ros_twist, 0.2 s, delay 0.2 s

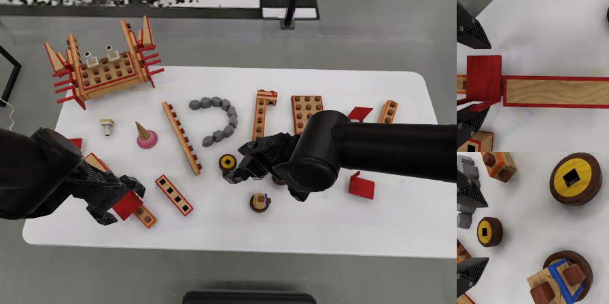R 474 77 42, 26 42 -87, -85 52 0, 73. L 349 356 29, -3 -3 -100, 74 -67 -1, 79. Camera 213 86 740, 39 1 -92, 2 -100 0

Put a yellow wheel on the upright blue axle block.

right_twist: {linear: {x: 0.000, y: 0.000, z: 0.000}, angular: {x: 0.00, y: 0.00, z: 0.00}}
right_gripper: {position: 0.073}
left_twist: {linear: {x: -0.007, y: 0.001, z: -0.009}, angular: {x: 0.00, y: 0.01, z: 0.00}}
left_gripper: {position: 0.080}
